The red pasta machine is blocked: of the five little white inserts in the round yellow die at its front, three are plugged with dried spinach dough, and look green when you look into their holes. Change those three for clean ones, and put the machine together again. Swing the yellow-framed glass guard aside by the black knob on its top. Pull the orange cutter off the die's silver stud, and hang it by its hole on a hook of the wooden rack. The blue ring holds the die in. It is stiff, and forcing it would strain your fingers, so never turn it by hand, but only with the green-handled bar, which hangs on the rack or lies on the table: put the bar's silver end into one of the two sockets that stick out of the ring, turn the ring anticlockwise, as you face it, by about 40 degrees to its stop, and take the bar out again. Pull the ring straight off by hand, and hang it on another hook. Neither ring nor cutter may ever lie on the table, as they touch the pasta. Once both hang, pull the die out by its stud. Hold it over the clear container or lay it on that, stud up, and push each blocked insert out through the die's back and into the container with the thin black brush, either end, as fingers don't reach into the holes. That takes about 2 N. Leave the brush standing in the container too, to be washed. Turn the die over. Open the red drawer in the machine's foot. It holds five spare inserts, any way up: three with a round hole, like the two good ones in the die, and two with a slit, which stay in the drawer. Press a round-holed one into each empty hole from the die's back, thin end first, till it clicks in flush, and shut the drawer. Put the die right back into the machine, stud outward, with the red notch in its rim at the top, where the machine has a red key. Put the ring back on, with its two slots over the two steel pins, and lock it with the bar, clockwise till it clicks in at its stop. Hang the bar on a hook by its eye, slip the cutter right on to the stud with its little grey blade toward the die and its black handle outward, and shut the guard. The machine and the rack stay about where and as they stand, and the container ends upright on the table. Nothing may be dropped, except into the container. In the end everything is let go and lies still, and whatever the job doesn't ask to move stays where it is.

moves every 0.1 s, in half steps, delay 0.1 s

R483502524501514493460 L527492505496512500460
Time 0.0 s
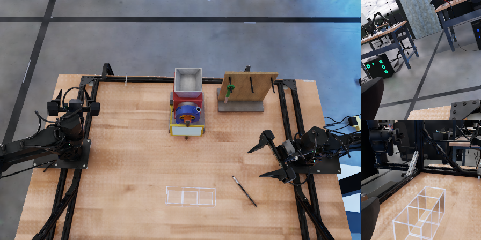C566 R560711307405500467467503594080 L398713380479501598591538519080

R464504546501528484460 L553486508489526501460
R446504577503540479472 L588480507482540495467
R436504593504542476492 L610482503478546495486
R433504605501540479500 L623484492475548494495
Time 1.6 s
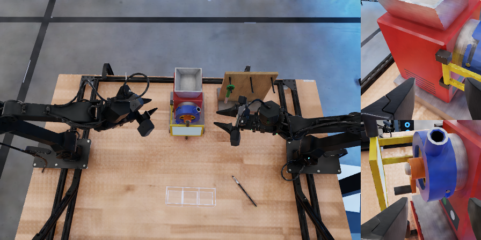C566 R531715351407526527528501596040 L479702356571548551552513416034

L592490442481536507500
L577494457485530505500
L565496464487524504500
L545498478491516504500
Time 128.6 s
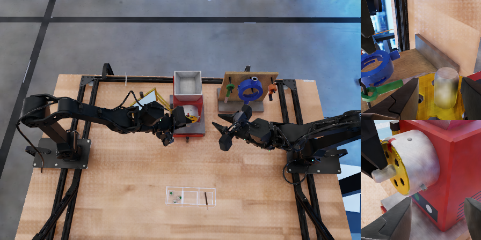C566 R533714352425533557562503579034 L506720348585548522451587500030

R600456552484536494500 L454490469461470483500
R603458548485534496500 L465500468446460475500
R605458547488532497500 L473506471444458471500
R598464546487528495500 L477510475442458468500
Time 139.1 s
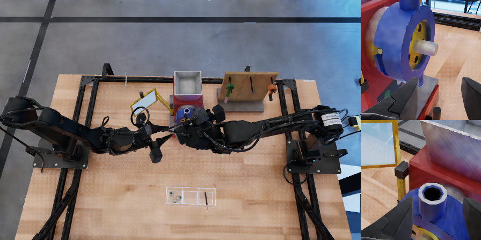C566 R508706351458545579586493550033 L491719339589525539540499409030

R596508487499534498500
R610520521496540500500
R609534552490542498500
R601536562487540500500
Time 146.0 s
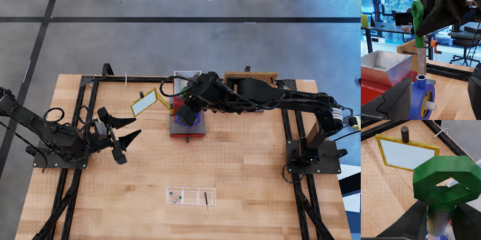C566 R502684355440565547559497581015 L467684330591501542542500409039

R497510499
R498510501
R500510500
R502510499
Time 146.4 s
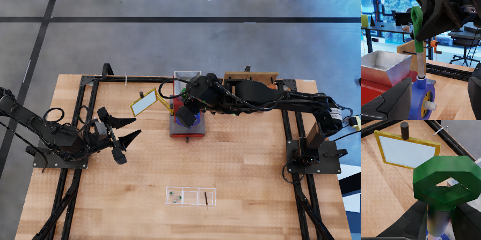C566 R501686355440565547559496580015 L467684330591501542542500409039

R500508500
R500510500
R502510499
R502510499
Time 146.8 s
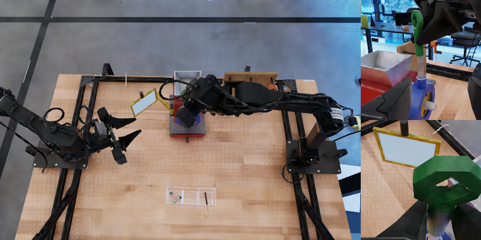C566 R502688355440565547559496580015 L467684330591501542542500409039

R500508500
R501510502
R502508499
R500510500
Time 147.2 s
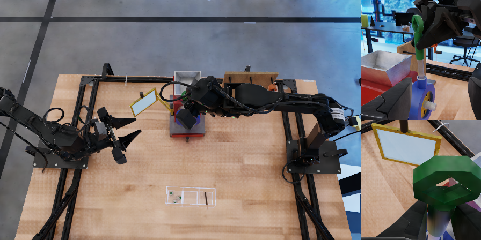C566 R502690355440565547559496580015 L467684330591501542542500409039

R500508500
hold
hold
hold
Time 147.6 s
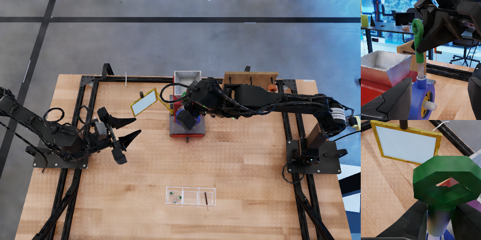C566 R502691355440565547559496580015 L467684330591501542542500409039

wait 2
R514498498502500513490
R529498495503500525490
R537500498501500535490
R541500498499500536490
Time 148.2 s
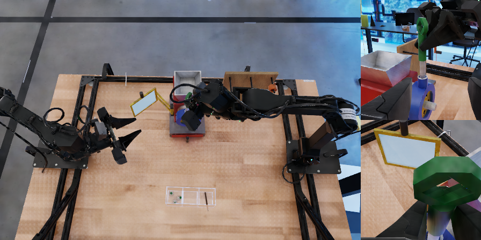C566 R505690355433557547559502581015 L467684330591501542542500409039

R540506501499502536490
R540508501499500536490
R540510501499500536490
R540514501499500536490
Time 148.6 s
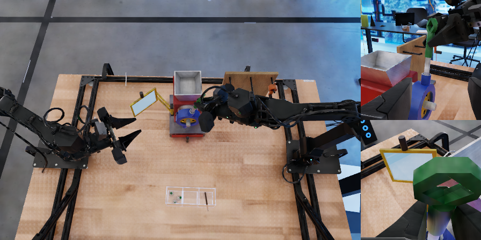C566 R513691355421539548557517580015 L467684330591501542542500409039

R538518502499500534490
R538520502499500534490
R536518501501500535490
R535522499500500533490
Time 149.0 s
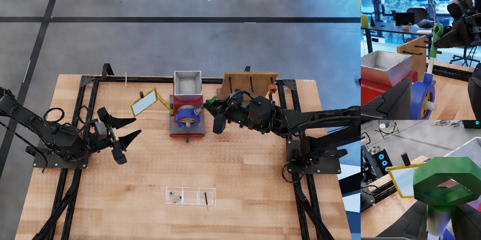C566 R521694355414518548551531580015 L467684330591501542542500409039

R527520500499500525490
R520514499498500519490
R509506500501500511490
R503506501
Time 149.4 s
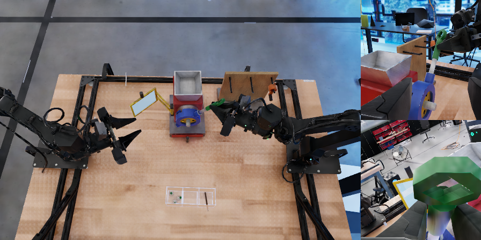C566 R525696355412503548545540580015 L467684330591501542542500409039

hold
R503504501
R502506499
R502504499
R501506502
R501504502
R502504499
R503504501
R503504501
R501506502
R501490502499500489490
R498476501498500481490
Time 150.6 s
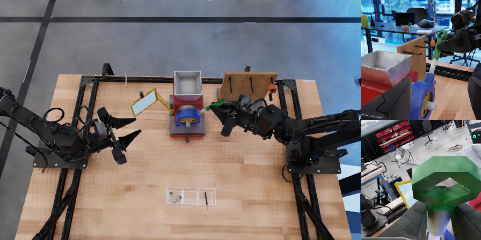C566 R525696355412503547544539580015 L467684330591501542542500409039

R513460505498506483490
R530454508500514487490
R552484515494534478490
R567512523487554468490
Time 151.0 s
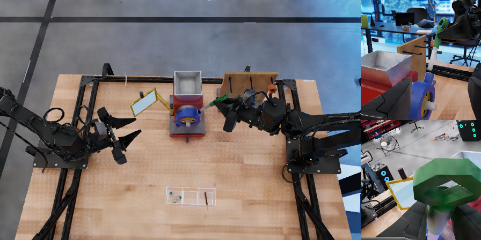C566 R529690356417514553555534576015 L467684330591501542542500409039

R579542522482564462490
R581554517478564459490
R586566517478564459490
R588570518479564461490
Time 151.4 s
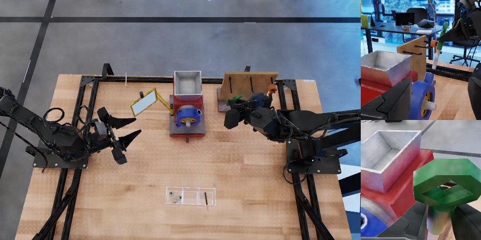C566 R545697360453540579588522542015 L467684330591501542542500409039

R586576523481558465490
R582578532480554472490
R562568537486534480490
R544558536490518489490
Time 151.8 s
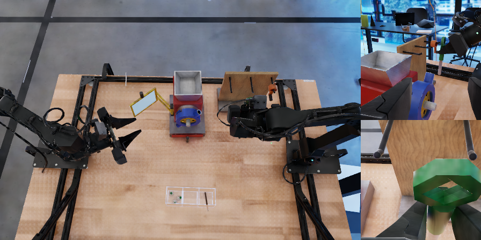C566 R562712365496556583600504503015 L467684330591501542542500409039

R525538530497502495490
R516524524
R506510513
R503504505
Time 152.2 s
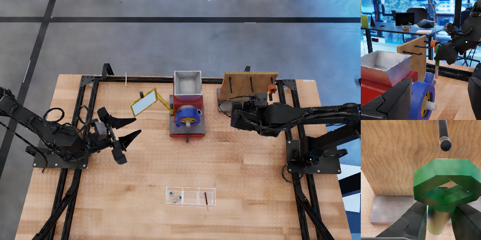C566 R567719371501558581600500499015 L467684330591501542542500409039

R500498500
hold
hold
hold
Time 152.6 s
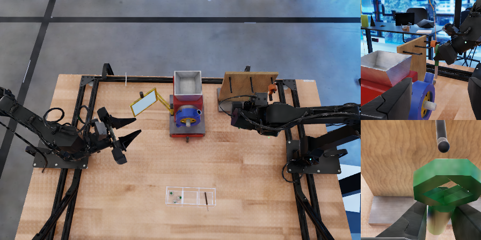C566 R567719371501558581600500499015 L467684330591501542542500409039

hold
R500498513498500501490
R498494528495502503490
R498496538
R499500540
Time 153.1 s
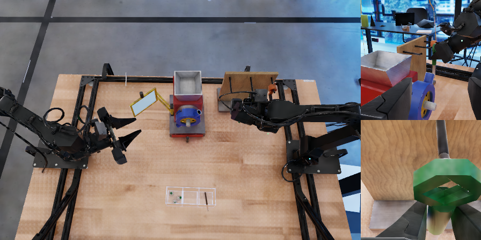C566 R567718374501560580600501498015 L467684330591501542542500409039

R500504542
R502506541
R500508529
R500510518
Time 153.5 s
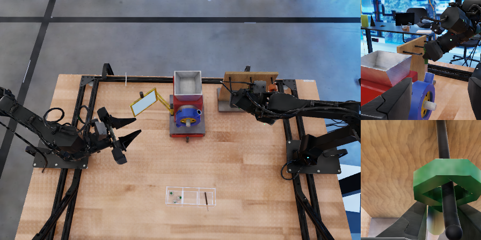C566 R567719382501560580600501498015 L467684330591501542542500409039

R501508506
R501504502
hold
hold
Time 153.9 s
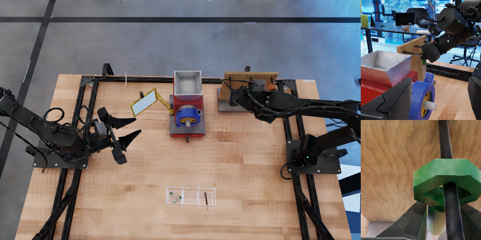C566 R567720384501561580600501498015 L467684330591501542542500409039

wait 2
R500500500500500500515 L512522503497500504500
R500500500500500500515 L527544500497502508500
R500486478500500500513 L543572502494504514500
R501472455 L553588504493506519500
R507466428494496501500 L553590508492506520500
